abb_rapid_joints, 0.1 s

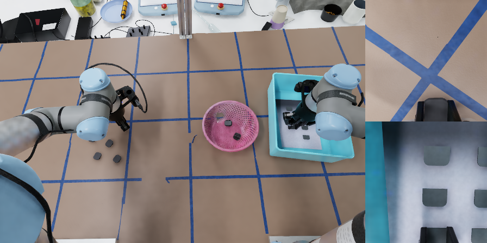R joints 70 -72 122 -140 -90 -14, 498 -407 19, -1 0 -100, -10 -99 0, 23. L joints -88 -113 -116 -41 92 54, 526 260 15, -1 0 -100, -80 -60 0, 25. Camera 167 -10 806, 42 4 -91, -2 -100 -5
T_ROB_R: MoveAbsJ [70.4,-71.5,121.9,-139.9,-90.0,-14.1], vmax, fine, tool0;
T_ROB_R: g_MoveTo 22.6;
T_ROB_L: MoveAbsJ [-88.4,-113.4,-116.1,-41.1,91.9,54.5], vmax, fine, tool0;
T_ROB_L: g_MoveTo 25.1;

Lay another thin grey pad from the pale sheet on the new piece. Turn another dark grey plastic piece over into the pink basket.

T_ROB_R: MoveAbsJ [70.6,-74.2,121.2,-136.5,-90.0,-13.9], vmax, fine, tool0;
T_ROB_R: g_MoveTo 17.5;
T_ROB_L: MoveAbsJ [-88.9,-111.0,-115.3,-44.1,92.0,53.9], vmax, fine, tool0;
T_ROB_L: g_MoveTo 0.0;
